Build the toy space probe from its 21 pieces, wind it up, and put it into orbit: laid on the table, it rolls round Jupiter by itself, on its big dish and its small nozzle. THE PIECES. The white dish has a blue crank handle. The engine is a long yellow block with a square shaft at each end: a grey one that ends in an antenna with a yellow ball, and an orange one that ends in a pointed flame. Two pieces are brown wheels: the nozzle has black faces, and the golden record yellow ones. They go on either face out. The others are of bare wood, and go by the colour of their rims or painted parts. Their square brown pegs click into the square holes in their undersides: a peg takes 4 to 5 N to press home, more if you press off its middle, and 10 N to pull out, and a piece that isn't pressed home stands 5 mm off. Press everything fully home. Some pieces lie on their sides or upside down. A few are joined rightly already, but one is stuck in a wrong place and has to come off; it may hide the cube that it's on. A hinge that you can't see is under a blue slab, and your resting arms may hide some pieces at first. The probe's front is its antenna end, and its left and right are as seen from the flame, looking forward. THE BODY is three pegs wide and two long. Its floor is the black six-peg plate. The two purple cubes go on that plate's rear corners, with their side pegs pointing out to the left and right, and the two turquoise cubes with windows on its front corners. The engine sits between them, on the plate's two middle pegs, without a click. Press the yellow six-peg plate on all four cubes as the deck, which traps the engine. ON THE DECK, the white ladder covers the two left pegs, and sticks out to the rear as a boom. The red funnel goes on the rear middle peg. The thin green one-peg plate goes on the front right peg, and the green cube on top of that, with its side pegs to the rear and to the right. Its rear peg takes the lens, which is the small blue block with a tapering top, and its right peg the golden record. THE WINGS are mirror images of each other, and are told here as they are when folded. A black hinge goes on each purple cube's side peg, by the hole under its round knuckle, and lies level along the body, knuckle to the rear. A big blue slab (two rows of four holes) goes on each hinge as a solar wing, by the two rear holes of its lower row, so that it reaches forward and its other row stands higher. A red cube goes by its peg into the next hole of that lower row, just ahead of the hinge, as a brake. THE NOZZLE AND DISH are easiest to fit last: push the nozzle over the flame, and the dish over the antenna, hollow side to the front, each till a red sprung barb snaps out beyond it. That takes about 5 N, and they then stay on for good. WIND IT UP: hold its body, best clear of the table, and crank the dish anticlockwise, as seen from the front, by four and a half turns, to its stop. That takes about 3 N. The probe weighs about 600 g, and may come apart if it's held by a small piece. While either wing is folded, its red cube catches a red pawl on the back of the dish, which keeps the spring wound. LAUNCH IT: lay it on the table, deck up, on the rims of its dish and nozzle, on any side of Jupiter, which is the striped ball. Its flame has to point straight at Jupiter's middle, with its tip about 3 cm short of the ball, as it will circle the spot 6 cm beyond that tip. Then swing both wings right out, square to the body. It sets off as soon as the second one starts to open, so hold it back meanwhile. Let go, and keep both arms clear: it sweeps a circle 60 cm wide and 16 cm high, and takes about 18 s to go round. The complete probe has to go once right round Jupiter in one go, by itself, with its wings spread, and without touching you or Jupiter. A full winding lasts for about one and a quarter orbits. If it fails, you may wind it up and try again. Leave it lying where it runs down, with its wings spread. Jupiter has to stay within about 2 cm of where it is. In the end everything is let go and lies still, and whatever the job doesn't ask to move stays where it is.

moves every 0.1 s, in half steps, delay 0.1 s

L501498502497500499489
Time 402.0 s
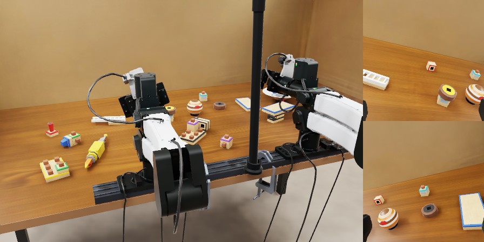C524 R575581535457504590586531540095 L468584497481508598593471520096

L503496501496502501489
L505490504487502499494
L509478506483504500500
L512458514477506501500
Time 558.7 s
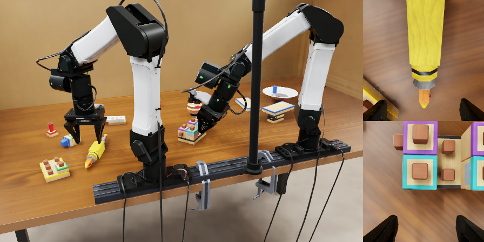C524 R519614496465590526552496585051 L430611466501600499600499494063

R478456500505500514500
R500500500500500500500 L500500500
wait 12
R496492501501500502500
R493484500501500504500
R490478500502500506500 L500500500
R487474499503500508500 L500502500
R484470501502500511500 L502502499
R481464501503500512500
R478458500503502512500
R478456500503502515500
R479460502503502512500
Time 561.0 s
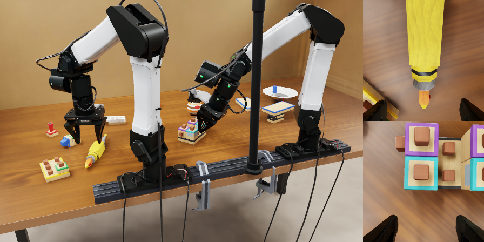C524 R519613495465590526552496586051 L430612466501600500600499494063

R485468503502502511500
R485470503502502511500
R487472502504502509500
R487474502504502509500
R487472502504502509500
R488474503504502509500
R488474503504502509500
R488472503504502509500
R488474503504502509500
R488474503504502509500
R488474503503502508500
R488474503503502508500
R488474503504502509500 L499502498
R488474503504502509500 L500504500
R488474503503502508500 L500512500
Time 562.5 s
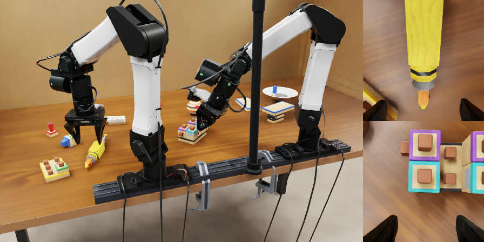C524 R518612495463589526551497586051 L430612466501600500600499494063

R488474503503502508500 L500518500
R488474503504502509500 L501526502
R488474503504502509500 L503534501
R488474503503502508500 L504542499
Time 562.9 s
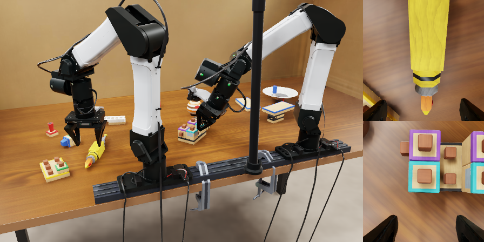C524 R518612495463589526551497586051 L429614466499600501600501494063

R488474503504502509500 L508544497497502495500
R488474503504502509500 L508536497496502493500
R488474503503502508500 L508532497496502493500
R488474503503502508500 L504530499497502495500
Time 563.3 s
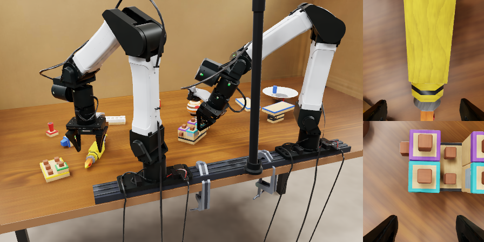C524 R518612495463589526551497586051 L429619467499600502600501494063

R488474503504502509500 L506530498497500495500
R488474503504502509500 L508526497497500495500
R488474503504502509500 L508526497497500495500
R488474503503502508500 L506526498496500493500
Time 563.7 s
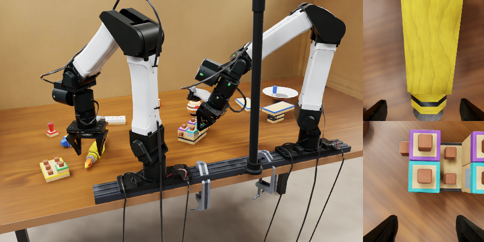C524 R518612495463589526551497586051 L429622467498600502600502493063

R488474503503502508500 L508524497496502493500
R488474503504502509500 L506520498497502495500
R488474503504502509500 L506516498
R488474503504502509500 L506514498497500495500
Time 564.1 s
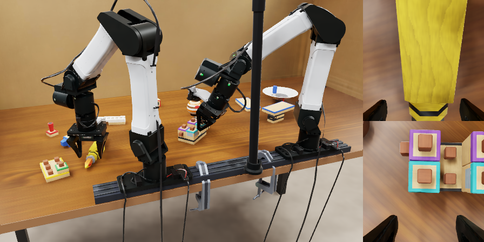C524 R518612495463589526551497586051 L430624467499600502600501493063

R488474503503502508500 L506512498497500495500
R488474503503502508500 L506512498497500495500
R488474503504502509500 L506512498497500495500
R488474503504502509500 L506512498497500495500
R488474503503502508500 L506512498497500495500
R488474503503502508500 L504508499
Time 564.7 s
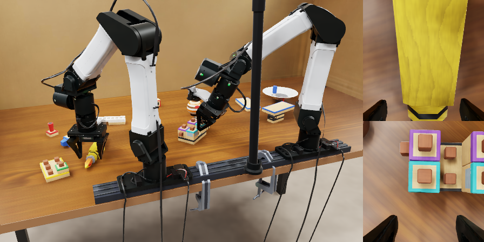C524 R518612495463589526551497586051 L430625466500600501600500493063

R488474503504502509500 L503504501
R488474503504502509500
R488474503503502508500
R488474503503502508500
R488474503504502509500
R488474503504502509500
R485466506502502511540 L500500500500500500460
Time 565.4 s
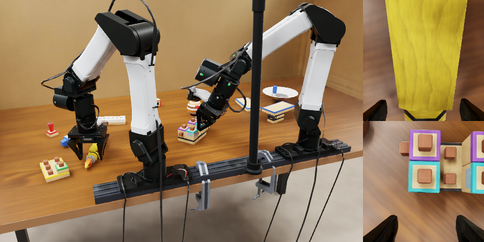C524 R518612495463589526551497586051 L430626466501600500600499493063

R482460505501504512540 L500500500500500500460
R473442511494506516523 L500500500500500500460
R468426517490508521505 L500500500500500500470
R465412526481512525500 L500500500500500500470
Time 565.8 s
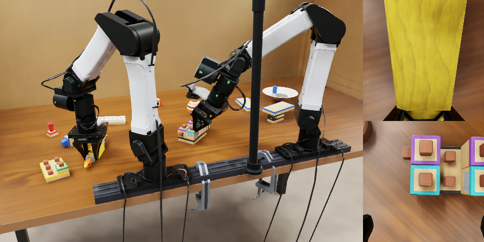C524 R517610495463589526552497586093 L430626466501600500600499493030

R469406533474516525500 L500500500500500500470
R476414536465518524500
R481424532460518523500
R490442531455516519500 L500496500
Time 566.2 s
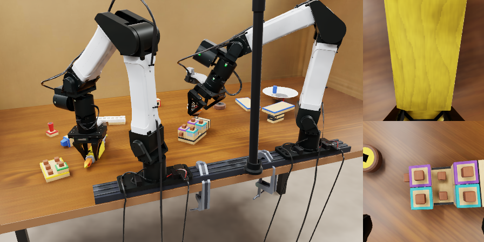C524 R514600501458589519558510581095 L430626466501600500600499493030

R495456528452516518500 L500490500
R499470523451516514500 L499478503
R502482521450516512500 L496466508501504502490
R502490521449516510500 L492448520503512505490
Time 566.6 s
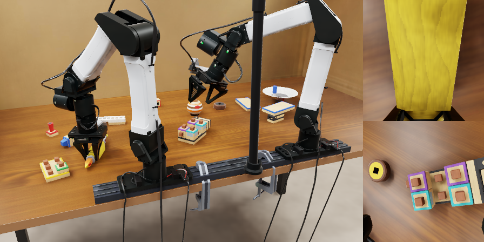C524 R515594508454589502566533567095 L431626466503600499600497493030

R503490522450518512500 L481434537505518511490
R504490519450518512500 L479426558510530515490
R505490518450518512500 L484428569511538517490
R506490520451518514500 L495438574510546515490
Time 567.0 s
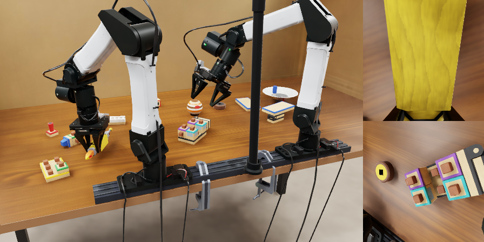C524 R518596512451586486572549549095 L432620470503600499599497484030

R506490520451518514500 L504442577510550515490
R506492520452520515500 L510448575509552513490
R506494520452520515500 L515450575510554510490
R510498518451520514500 L521452573508554509490
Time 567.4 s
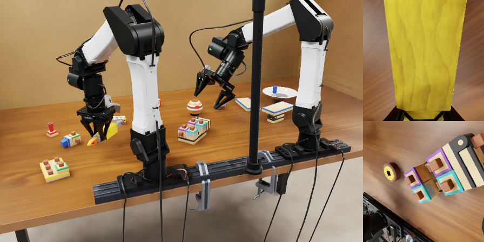C524 R522598516446579473575560527095 L435614481500600501592501460030

R515506514450520512500 L525456572508554509490
R517514510450522512500 L531462571507554507490
R521520505450522512500 L536466567504554507490
R525532495450520508500 L542468566503554505490
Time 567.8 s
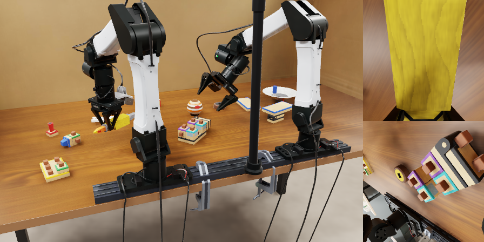C524 R525600520439570463574567503095 L441610491498600504577504436030

R525536490451520507500 L544468565503554505490
R521532488457516505500 L547468562505554504490
R518528490465514505500 L550470560505554504490
R510518493475510505500 L555470557505556504490
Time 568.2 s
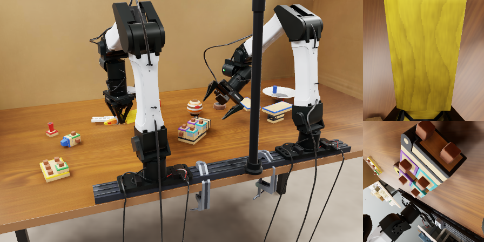C524 R529607519435560454573565481095 L449608500499600504556504418030

R507512493482508505500 L559472554505556504490
R502504496487506506500 L561472550505554504490
R502500499491506504500 L564472548504554502490
R501500502492504503500 L566474544504554502490
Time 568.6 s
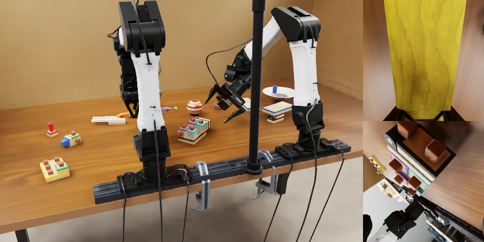C524 R530609517433556452572564474095 L460606507499600505531505405030

R501500502493504504500 L570474542504554502490
R501500502493504504500 L574476537503554501490
R501500502495504503500 L574478534503554501490
R501500502495504503500 L576480530503554501490
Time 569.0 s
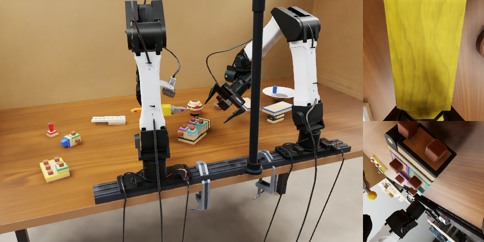C524 R530609518433556451572564473095 L472605512500600504504504400030

R503502501494504502500 L578482526503556501490
R503502501494504502500 L582484521503554501490
R503502501495504503500 L579488516500554500490
R503502501495504503500 L555488513500538500490
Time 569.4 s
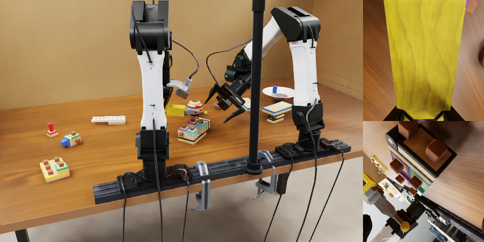C524 R530609518433556452572564473095 L485605515501600502476503403030

R503500501495504503500 L547492512500534500490
R501500502495504503500 L544494508502530499490
R501500502495504503500 L546496507502530499490
R501500502495504503500 L539498507502526499490
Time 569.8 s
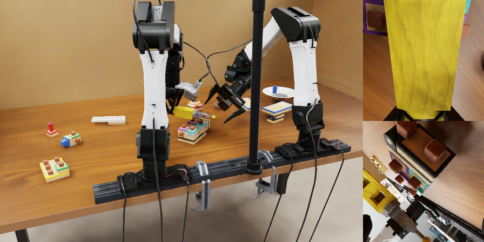C524 R530609517433556452572564473095 L493606515500600500460500409030

R503500501495504503500 L530502509502520499490
R503500501495502503500 L524504508502516499490
R501498502 L522504507502514499490
L518506505502512499490
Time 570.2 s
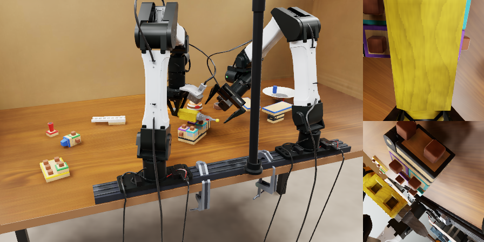C524 R530609518432555452572564472095 L497608514500600498452499412030

L515510504502510499490
L512512499500508500490
R499498503 L509512496497506499490
L509510496497506499490
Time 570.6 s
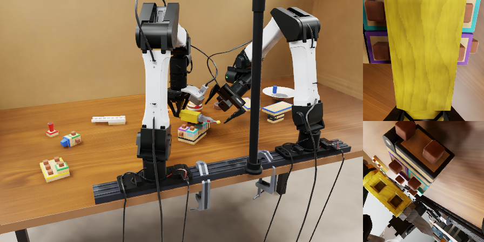C524 R530609518432555451571564472095 L498609515500600499450500414030

L506506498
L508502497
L508500497
L508500497
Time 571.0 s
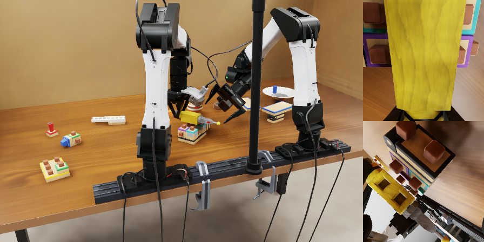C524 R530609518431554451571564471095 L498610515500600499449499414030

L506500498
L508500497
L508500497
L508500497
L506500498
L508500497
L506500498
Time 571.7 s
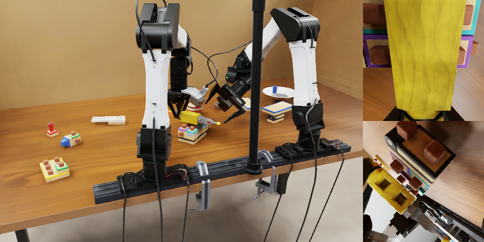C524 R530609518431554451571565471095 L498610515500600499449499414030

L506500498
L506500498
L506500498
L506504498
L507506500
L508512502498502497490
L508516502
L507512500
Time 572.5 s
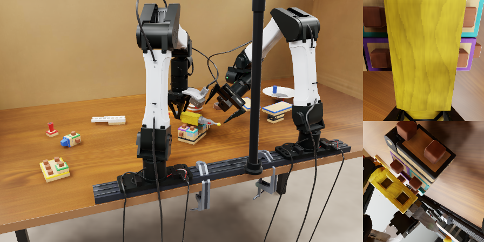C524 R530609518431554451571565471095 L499611515500600499448499414030

L507510500
L507508500498500497490
L507506500
L506504498
